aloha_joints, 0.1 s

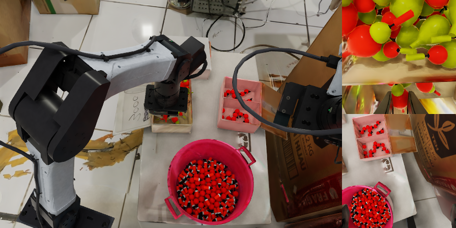R joints 15 78 98 -85 6 15, 271 -175 298, 42 0 -91, -2 -100 -1, 98. L joints -23 111 77 -57 0 -38, 322 95 41, 0 0 -100, 26 -97 -1, 16. Camera 4 0 713, 43 11 -90, 32 -95 4
[-0.395, 1.935, 1.346, -0.988, -0.006, -0.656, 0.16, 0.268, 1.367, 1.708, -1.492, 0.110, 0.260, 1.00]

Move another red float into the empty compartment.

[-0.395, 1.931, 1.349, -0.989, -0.005, -0.658, 0.12, 0.268, 1.367, 1.708, -1.492, 0.110, 0.260, 1.00]
